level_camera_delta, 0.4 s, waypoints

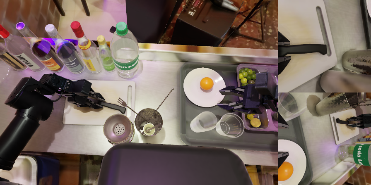R 289 661 179, -71 68 19, 29 4 96, 43. L -162 782 198, 65 74 -16, -25 0 -97, 22. Camera 810, 0 96 29, 100 0 0

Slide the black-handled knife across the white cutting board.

R410500550503466507499 L510500485499465501478
